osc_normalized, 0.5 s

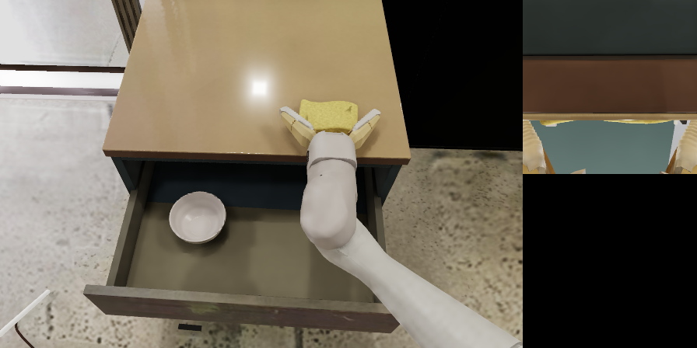R 736 -186 303, 100 -1 -5, 1 100 0, 163. Camera 179 -76 924, 55 2 -84, 3 -100 0

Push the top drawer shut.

[-0.273, 0.001, 0.025, -0.007, 0.017, 0.014, -0.94]
